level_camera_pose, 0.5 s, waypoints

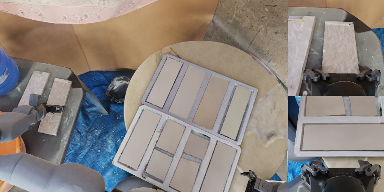R 411 1159 30, -31 94 15, 43 -1 90, 102. L -481 1256 446, 9 87 49, 99 -1 -16, 99. Camera 1261, 0 93 37, 100 0 0
R603790258469594515543499590102 L380814361509587549599499484099

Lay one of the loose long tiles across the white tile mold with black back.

L403790363522587544589500454082
